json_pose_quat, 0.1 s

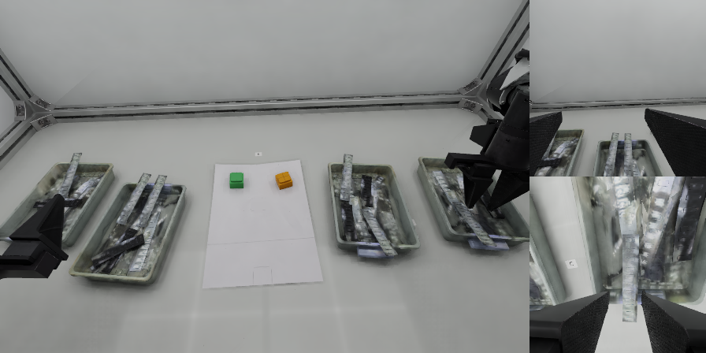R 304 -404 79, -25 5 -97, -17 -99 0, 35. L 240 284 206, 100 -5 0, -5 -100 1, 88. Camera 35 -21 456, 69 0 -73, -3 -100 -3
{"right": {"position": [0.304, -0.404, 0.079], "rotation": [0.012, -0.988, 0.085, 0.128], "gripper": 0.035}, "left": {"position": [0.240, 0.284, 0.206], "rotation": [0.022, 0.706, -0.016, 0.708], "gripper": 0.088}}

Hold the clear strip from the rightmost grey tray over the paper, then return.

{"right": {"position": [0.302, -0.407, 0.066], "rotation": [0.012, -0.989, 0.084, 0.123], "gripper": 0.036}, "left": {"rotation": [0.022, 0.705, -0.016, 0.709]}}
